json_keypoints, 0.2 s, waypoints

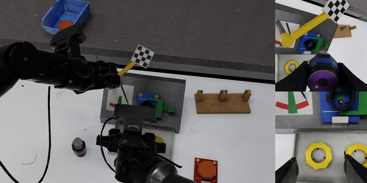R 357 29 72, 62 11 -78, 8 -99 -7, 57. L 394 86 246, 48 -52 -70, -5 -82 57, 34. Camera 18 -46 758, 57 10 -81, 18 -98 0
{"right": {"points": [282.9, 16.0, 165.2, 353.9, 67.0, 74.6, 359.9, -9.3, 68.8]}, "left": {"points": [336.5, 148.8, 330.6, 392.4, 63.7, 261.5, 395.2, 107.9, 230.6]}}

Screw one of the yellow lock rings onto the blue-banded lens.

{"right": {"points": [275.3, 19.7, 153.3, 346.3, 69.7, 62.0, 357.9, -6.3, 61.7]}, "left": {"points": [336.5, 148.8, 330.7, 392.7, 77.6, 251.5, 393.8, 93.9, 240.1]}}
